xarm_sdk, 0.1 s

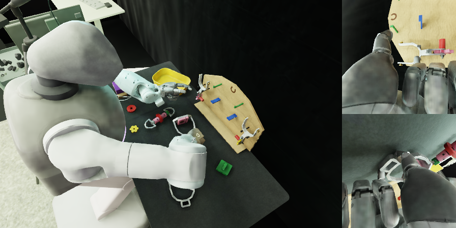R 467 -107 11, 9 41 -91, -98 21 0, 40, tips -52 -72 200, -50 -123 200, -27 -79 96, -7 -82 91, 12 -87 82. L 553 67 167, 49 -87 5, 76 40 -51, 72, tips -59 55 197, -61 142 197, -26 79 97, -7 82 92, 11 86 82. Camera 86 -554 926, 32 54 -78, 86 -51 0
right.set_servo_cartesian([467.4, -106.6, 11.1, -179.8, 25.0, -102.3])
right.set_gripper_position(357)
right.move_thumb(-51.7, -72.2, 200.2)
right.move_index(-49.8, -122.7, 200.5)
right.move_middle(-27.1, -78.7, 95.9)
right.move_ring(-6.7, -81.8, 91.4)
right.move_little(12.4, -87.0, 82.2)
left.set_servo_cartesian([552.6, 67.3, 167.0, -84.3, 58.8, -145.8])
left.set_gripper_position(641)
left.move_thumb(-59.3, 54.9, 197.0)
left.move_index(-61.0, 142.1, 197.3)
left.move_middle(-26.4, 78.6, 96.7)
left.move_ring(-7.0, 81.6, 91.8)
left.move_little(11.3, 86.1, 82.1)

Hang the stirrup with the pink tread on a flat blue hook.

right.set_servo_cartesian([464.3, -105.9, 11.1, -179.8, 25.0, -104.2])
right.set_gripper_position(0)
left.set_servo_cartesian([552.4, 67.7, 166.5, -84.3, 58.9, -145.8])
left.set_gripper_position(635)
